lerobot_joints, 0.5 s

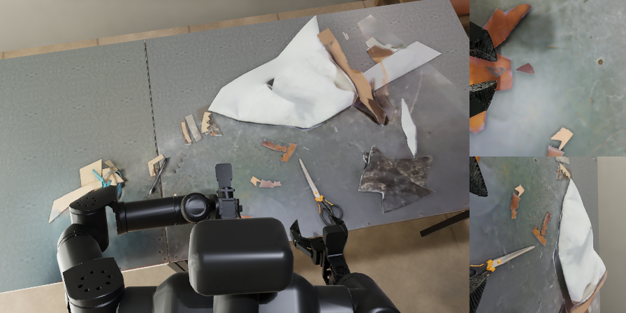R joints 58 -9 -4 -144 -8 25 2, 278 -231 151, 82 10 -56, 12 -99 0, 95. L joints -48 30 -91 -104 122 4 77, 321 24 30, 19 2 -98, 6 -100 0, 28. Camera 1 2 1297, 38 -1 -93, -1 -100 0
{"right_j1.pos": 57.7, "right_j2.pos": -9.3, "right_j3.pos": -3.9, "right_j4.pos": -143.9, "right_j5.pos": -7.6, "right_j6.pos": 24.6, "right_j7.pos": 2.1, "right_grip.pos": 100, "left_j1.pos": -48.5, "left_j2.pos": 30.1, "left_j3.pos": -91.2, "left_j4.pos": -103.6, "left_j5.pos": 121.5, "left_j6.pos": 4.4, "left_j7.pos": 76.7, "left_grip.pos": 29}

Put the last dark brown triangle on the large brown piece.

{"right_j1.pos": 57.7, "right_j2.pos": -9.3, "right_j3.pos": -3.9, "right_j4.pos": -143.9, "right_j5.pos": -7.6, "right_j6.pos": 24.6, "right_j7.pos": 2.1, "right_grip.pos": 100, "left_j1.pos": -53.2, "left_j2.pos": 31.3, "left_j3.pos": -89.4, "left_j4.pos": -102.1, "left_j5.pos": 125.3, "left_j6.pos": 10.8, "left_j7.pos": 75.4, "left_grip.pos": 40}
